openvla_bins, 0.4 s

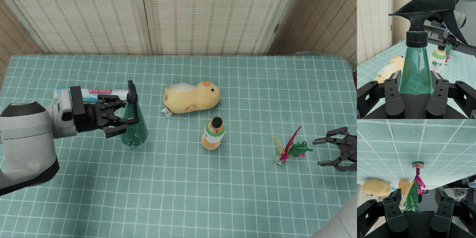R 450 107 802, -90 19 39, 3 92 -38, 58. L -133 -21 727, 92 -14 37, 33 79 -51, 49. Camera 880, -1 -38 -92

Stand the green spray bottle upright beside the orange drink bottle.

128 128 128 128 128 128 174 158 140 125 149 146 135 26
